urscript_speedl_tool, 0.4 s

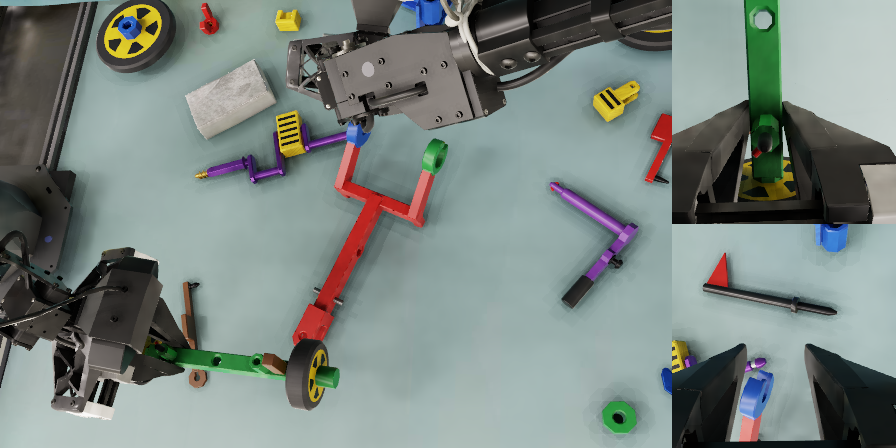R -116 568 398, -9 79 60, 96 23 -15, 31. L -338 601 127, 33 94 -12, -16 -7 -98, 15. Camera 707, -25 89 37, 96 27 0

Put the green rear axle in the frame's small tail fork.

speedl(in_tool([-0.133, 0.005, -0.008, -0.37, -0.50, 0.33]), a=5) # right
rq_move(137) # right
speedl(in_tool([0.000, 0.000, 0.000, 0.00, 0.00, 0.00]), a=5) # left
rq_move(255) # left
